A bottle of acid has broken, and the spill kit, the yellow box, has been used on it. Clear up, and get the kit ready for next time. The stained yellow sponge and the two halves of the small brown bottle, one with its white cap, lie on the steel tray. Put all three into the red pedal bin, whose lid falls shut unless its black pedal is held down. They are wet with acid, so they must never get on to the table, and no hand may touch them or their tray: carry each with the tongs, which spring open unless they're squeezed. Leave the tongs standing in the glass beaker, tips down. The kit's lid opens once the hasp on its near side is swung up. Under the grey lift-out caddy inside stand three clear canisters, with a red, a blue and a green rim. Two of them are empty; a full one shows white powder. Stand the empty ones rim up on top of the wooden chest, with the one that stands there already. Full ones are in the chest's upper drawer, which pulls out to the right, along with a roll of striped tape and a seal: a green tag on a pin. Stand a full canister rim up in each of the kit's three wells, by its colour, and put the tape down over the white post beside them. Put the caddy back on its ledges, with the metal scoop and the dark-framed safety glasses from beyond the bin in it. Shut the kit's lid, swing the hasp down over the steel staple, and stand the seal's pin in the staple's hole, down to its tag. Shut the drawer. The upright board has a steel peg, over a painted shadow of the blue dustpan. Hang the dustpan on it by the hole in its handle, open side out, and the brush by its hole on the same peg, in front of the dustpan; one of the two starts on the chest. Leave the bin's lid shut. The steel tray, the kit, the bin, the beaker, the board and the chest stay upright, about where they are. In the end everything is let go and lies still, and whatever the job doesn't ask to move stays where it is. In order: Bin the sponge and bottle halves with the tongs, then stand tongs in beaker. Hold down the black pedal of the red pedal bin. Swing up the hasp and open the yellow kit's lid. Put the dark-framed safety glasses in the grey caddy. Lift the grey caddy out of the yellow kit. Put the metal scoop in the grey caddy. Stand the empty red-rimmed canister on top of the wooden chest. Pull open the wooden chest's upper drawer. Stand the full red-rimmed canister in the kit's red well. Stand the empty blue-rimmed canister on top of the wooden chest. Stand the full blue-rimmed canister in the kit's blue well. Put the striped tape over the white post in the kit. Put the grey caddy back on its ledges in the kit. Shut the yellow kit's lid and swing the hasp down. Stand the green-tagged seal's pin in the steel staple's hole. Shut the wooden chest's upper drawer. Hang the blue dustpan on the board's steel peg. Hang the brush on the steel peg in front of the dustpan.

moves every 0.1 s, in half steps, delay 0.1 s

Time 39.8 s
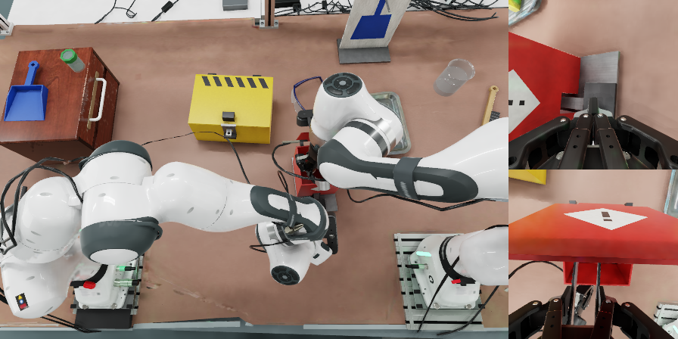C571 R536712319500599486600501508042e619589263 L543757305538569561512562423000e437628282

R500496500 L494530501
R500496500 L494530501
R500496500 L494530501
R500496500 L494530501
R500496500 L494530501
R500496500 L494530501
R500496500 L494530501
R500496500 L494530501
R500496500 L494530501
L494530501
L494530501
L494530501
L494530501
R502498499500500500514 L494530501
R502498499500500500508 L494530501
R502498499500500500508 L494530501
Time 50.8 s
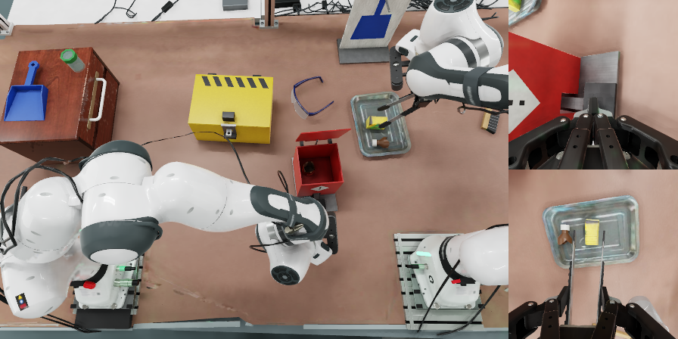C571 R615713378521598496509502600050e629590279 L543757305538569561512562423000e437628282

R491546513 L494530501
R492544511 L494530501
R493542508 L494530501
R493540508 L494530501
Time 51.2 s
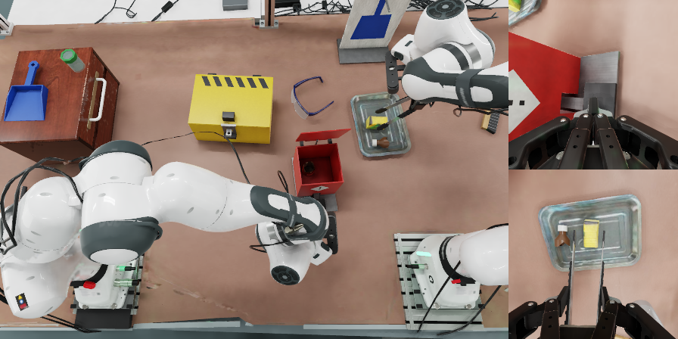C571 R615718379522598496508503600050e628591283 L543757305538569561512562423000e437628282

R495540507 L494530501
R494540505 L494530501
R494536505 L494530501
R496536504 L494530501
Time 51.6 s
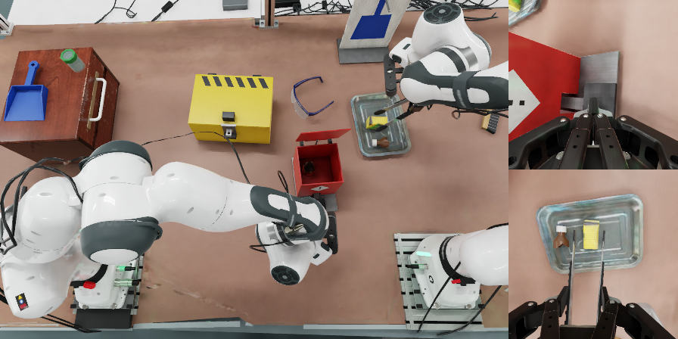C571 R615721379522597496508503600050e628591284 L543757305538569561512562423000e437628282

R496534504 L494530501
R496530506 L494530501
R496526506 L494530501
R496524509 L494530501
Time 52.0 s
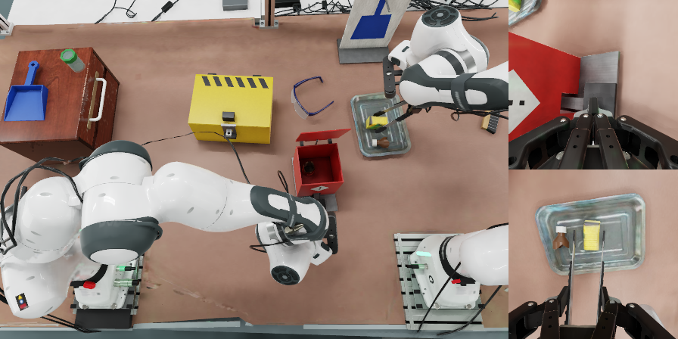C571 R615722378522597496508503600050e628591285 L543757305538569561512562423000e437628282

R496522509 L494530501
R496522509 L494530501
R496522506 L494530501
R497516504500502500460 L494530501
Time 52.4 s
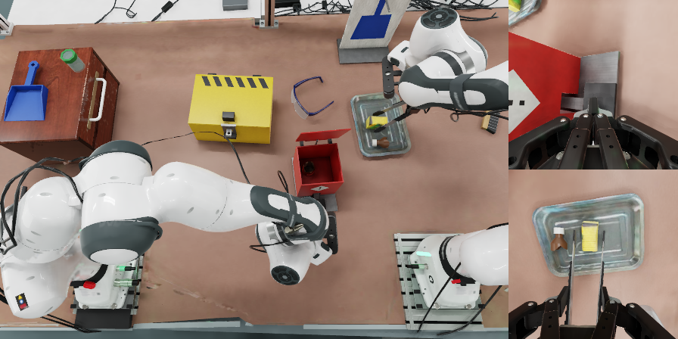C571 R614724379522598496509502600050e628592286 L543757305538569561512562423000e437628282

R499508503500502500460 L494530501
R501500502500500500460 L494530501
R499494503502500499463 L494530501
R498494501502500499464 L494530501
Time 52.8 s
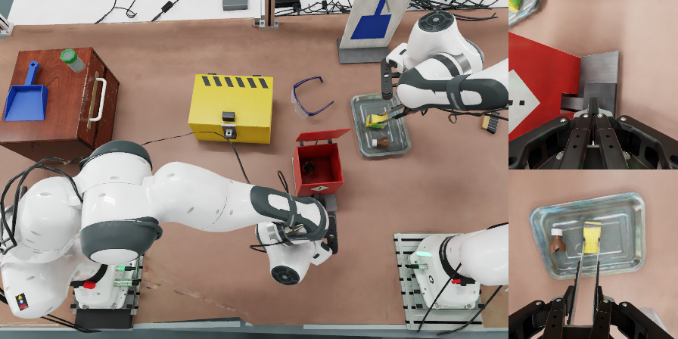C571 R614726379522598496510502599037e627592288 L543757305538569561512562423000e437628282

R498494501500500500464 L494530501
R500494500 L494530501
R500494500 L494530501
R500494500 L494530501
R500494500 L494530501
R499494498 L494530501
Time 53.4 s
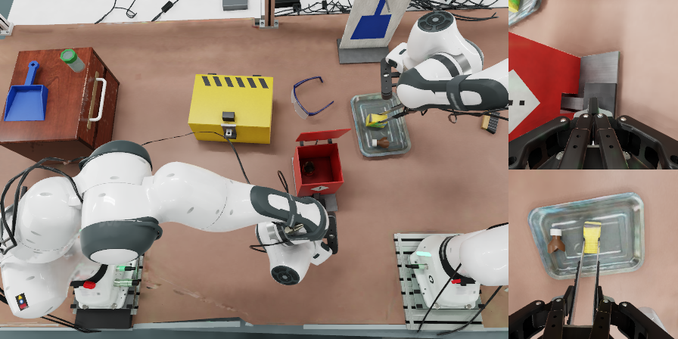C571 R614726380522598496510501599037e627592288 L543757305538569561512562423000e437628282

R501496497 L494530501
R500496496 L494530501
R500496496 L494530501
R500496496 L494530501
R500498496 L494530501
L494530501
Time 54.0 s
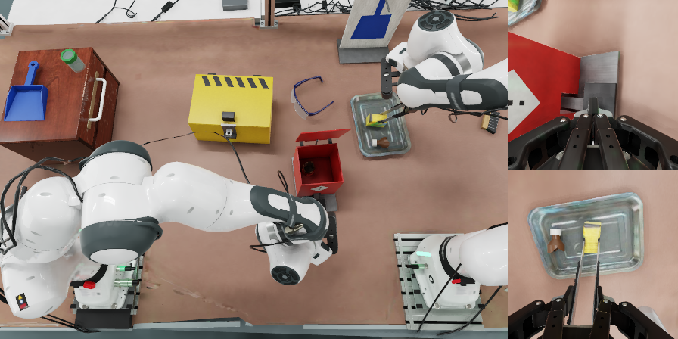C571 R614725380522597496510501599037e627592287 L543757305538569561512562423000e437628282

L494530501
L494530501
L494530501
R499474498 L494530501
R498446496 L494530501
R495404491501506502490 L494530501
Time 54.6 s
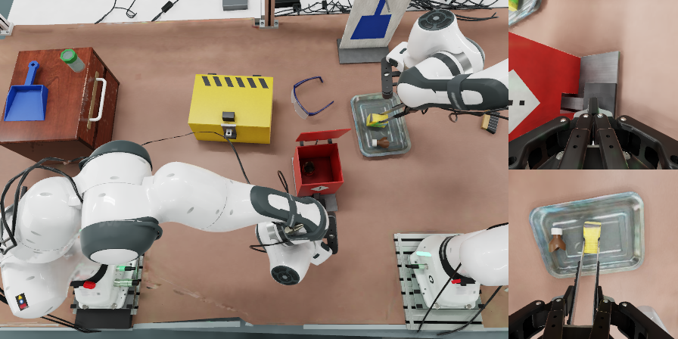C571 R614724379522597496510502599037e627592286 L543757305538569561512562423000e437628282

R490372485501510502490 L494530501
R486352471503520501490 L494530501
R480346461503526501490 L494530501
R468362440503538501490 L494530501
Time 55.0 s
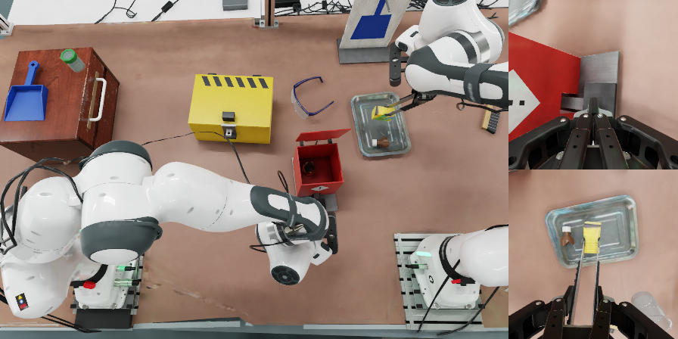C571 R613703376521597493517503598037e630589274 L543757305538569561512562423000e437628282

R457380423504546500490 L494530501
R450420418504548498490 L494530501
R448452419504544498490 L494530501
R450474422504542498490 L494530501
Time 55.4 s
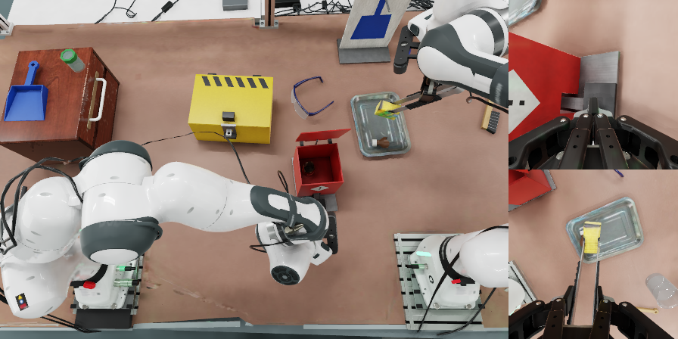C571 R606686363519598489538503593037e632588262 L543757305538569561512562423000e437628282

R468494446502532499490 L494530501
R472502445504532498490 L494530501
R469502439504534498490 L494530501
R460500426504538498490 L494530501
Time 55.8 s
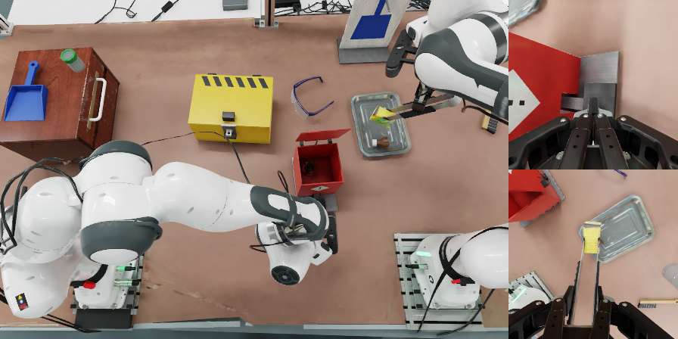C571 R600684355518598487549503587037e633588256 L543757305538569561512562423000e437628282

R468498442504530498490 L494530501
R469496439505530497490 L494530501
R468496436505534497490 L494530501
R460494426504538498490 L494530501
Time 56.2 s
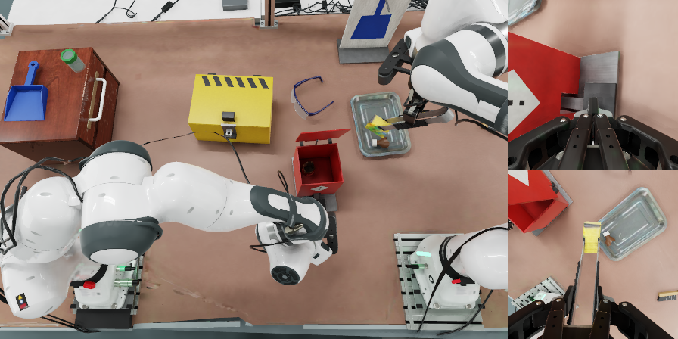C571 R594682344515597483563503578037e634589250 L543757305538569561512562423000e437628282

R471498443505530497490 L494530501
R470496441505530497490 L494530501
R468498436505534497490 L493530499
R461496428505540497490 L494530501
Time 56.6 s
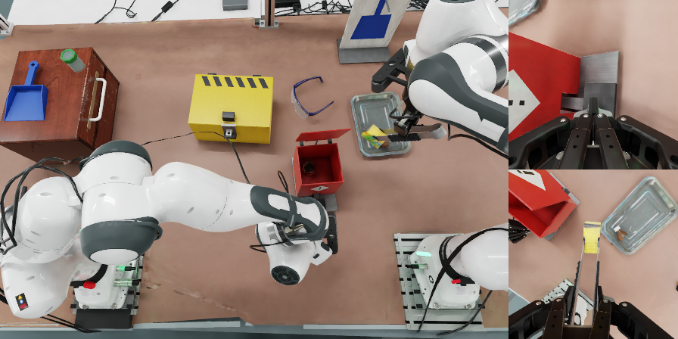C571 R587680334513597481573504569037e635590244 L543757305538569561512562423000e437628282

R470498446505532497490 L494530501
R465498448505532497490 L494530501
R458500447505536497490 L494530501
R449500443504540498490 L494530501
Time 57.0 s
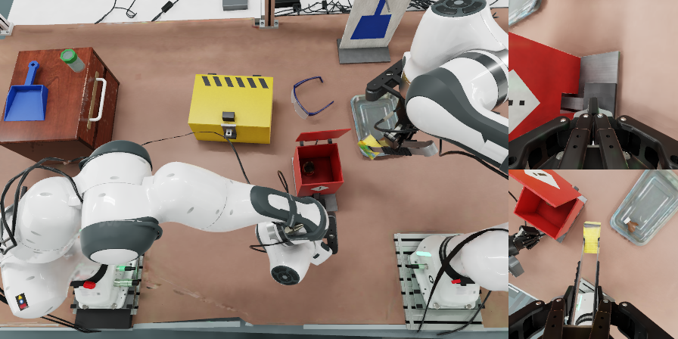C571 R582679325511597479581503559037e636592240 L543757305538569561512562423000e437628282

R436502449505542497490 L494530501
R426502456505542497490 L494530501
R424504465504542496490 L493530499
R416506480503542496490 L494530501
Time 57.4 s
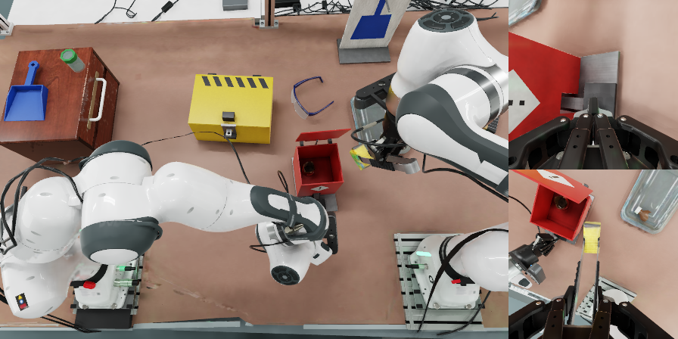C571 R570678314507597477591503541037e636593236 L543757305538569561512562423000e437628282

R407504493504542498490 L494530501
R397504505502542499490 L494530501
R419506516502532499490 L494530501
R416516520499532498490 L494530501
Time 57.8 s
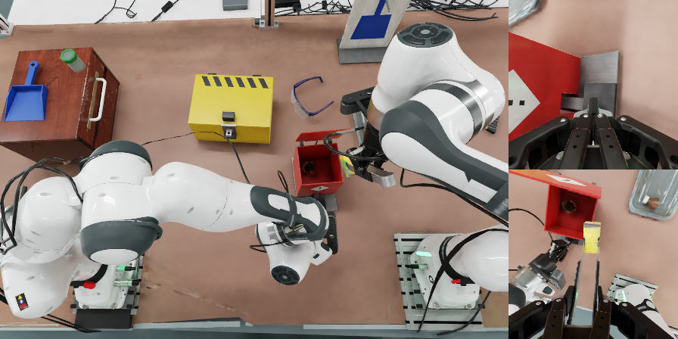C571 R559678310504598478597501526037e634593237 L543757305538569561512562423000e437628282

R409526524497534499490 L494530501
R420526524497530499490 L494530501
R436548528497526499490 L494530501
R449566532497522499490 L494530501
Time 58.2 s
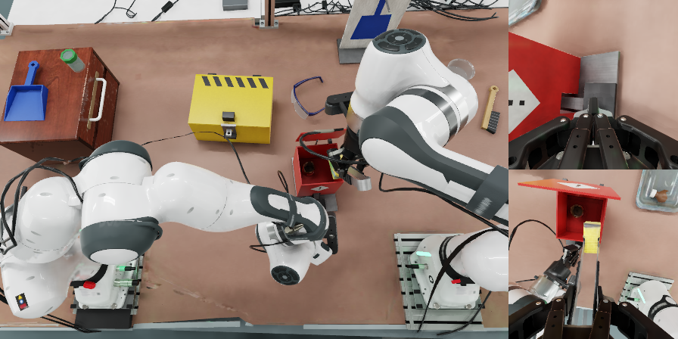C571 R549680309502597478599501515037e631591242 L543757305538569561512562423000e437628282

R467584537498518501490 L494530501
R479598538498514501490 L494530501
R492602538500512500490 L494530501
R496598536500510500490 L493530499
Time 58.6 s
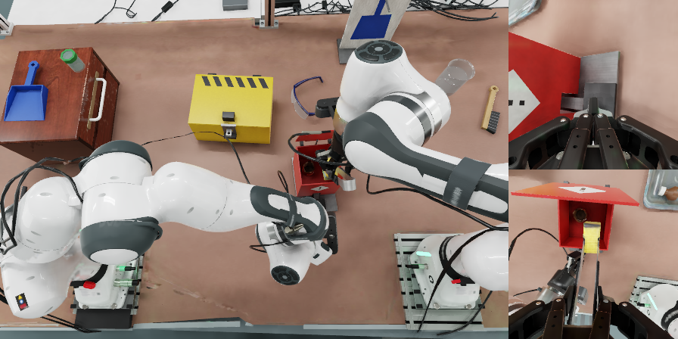C571 R546691312501597477599502511037e627590248 L543757305538569561512562423000e437628282

R497572530502508499490 L494530501
R497562530502508499490 L494530501
R498554532504506498490 L494530501
R498548532504506500490 L494530501
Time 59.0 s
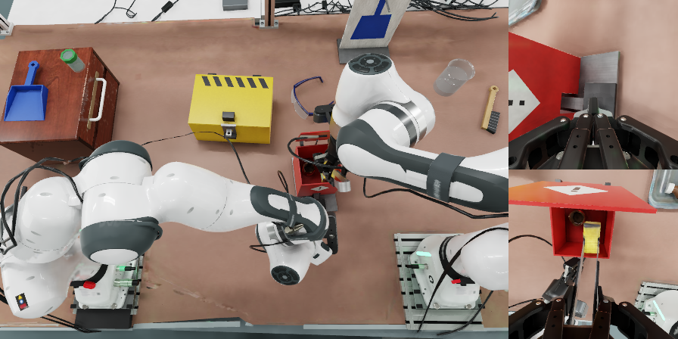C571 R546700313501597476600502510037e625589252 L543757305538569561512562423000e437628282

R501548533504506498490 L494530501
R503544532504504498490 L494530501
R502542530504504498490 L494530501
R502540530505504497490 L494530501
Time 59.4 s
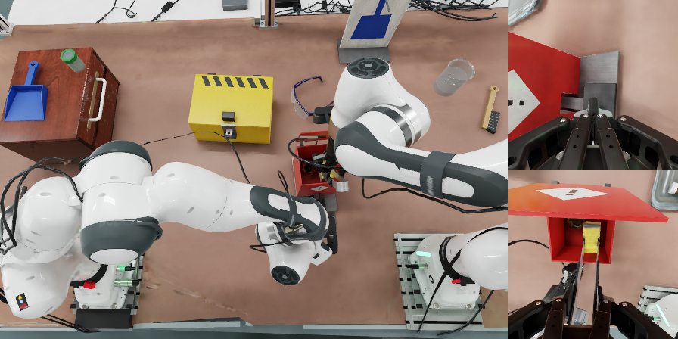C571 R546703314500597476600502509037e625589254 L543757305538569561512562423000e437628282

R505540531505502497490 L493530499
R504536530505502497490 L494530501
R504536530505502497490 L494530501
R504534530 L494530501
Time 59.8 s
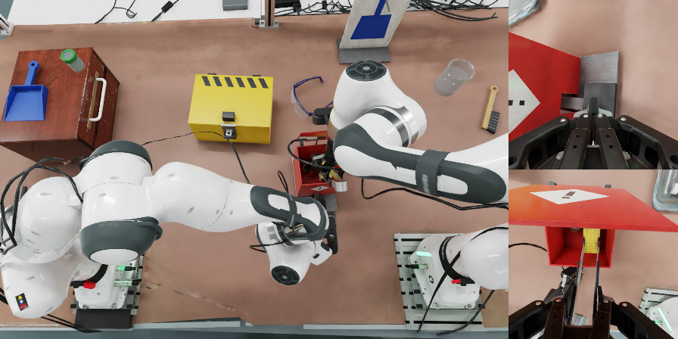C571 R546706315500597476600502508037e624589256 L543757305538569561512562423000e437628282

R505530527 L494530501
R504526525 L494530501
R504522525 L494530501
R504520525 L494530501
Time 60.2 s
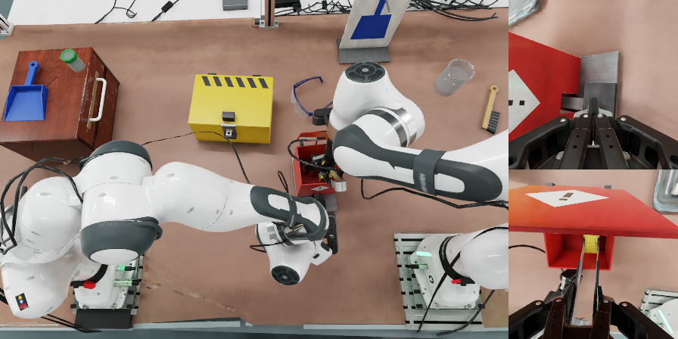C571 R546708315500597476600502508037e623589257 L543757305538569561512562423000e437628282

R504520525 L493530499
R501518520 L494530501
R499514512 L494530501
R498508505 L494530501
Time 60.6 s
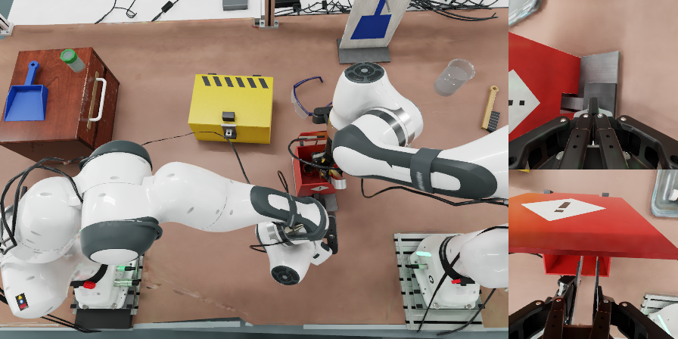C571 R547710318501598478600501509037e623589259 L543757305538569561512562423000e437628282

L494530501
R498496501 L494530501
R498494501 L493530499
R498494501 L494530501
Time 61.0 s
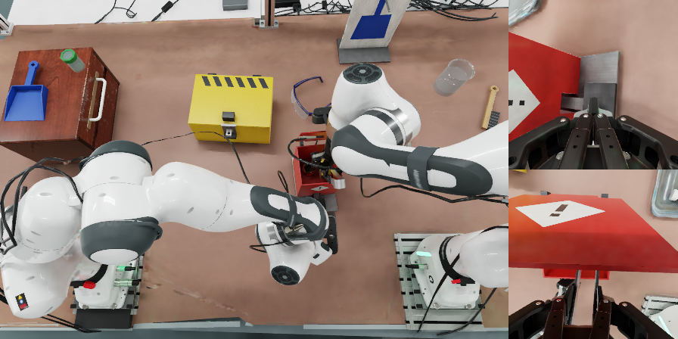C571 R547711319501598478600501508037e622589260 L543757305538569561512562423000e437628282

R498494501 L494530501
R498494501 L494530501
R500494500 L494530501
R500496500 L494530501
R501496497 L493530499
